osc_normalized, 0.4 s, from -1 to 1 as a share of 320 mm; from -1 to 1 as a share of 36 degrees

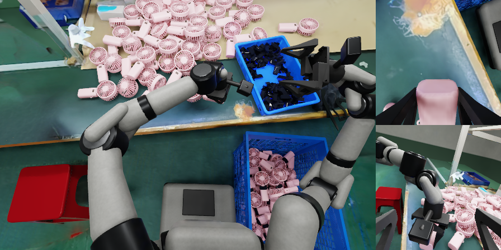R 444 -195 313, 10 99 5, 97 -11 22, 88. L 475 -64 106, 0 -25 -97, -93 35 -10, 43. Camera 124 47 678, 38 2 -93, 3 -100 -2

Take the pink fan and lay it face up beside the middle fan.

[-0.001, 0.000, 0.005, -0.001, 0.000, -0.001, -1.00, -0.010, -0.036, -0.113, 0.391, -0.035, -0.062, 1.00]
